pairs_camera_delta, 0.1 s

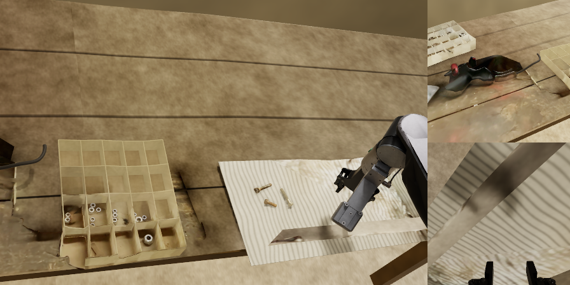R 300 113 1054, -9 43 90, -80 -57 19, 35. L -468 190 484, -10 -29 95, 94 30 19, 70. Camera 849, 32 -58 -75

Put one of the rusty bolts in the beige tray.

R: position x=-58 y=-20 z=-13 rotation rx=-1.3 ry=+0.7 rz=+9.0 grip=+1
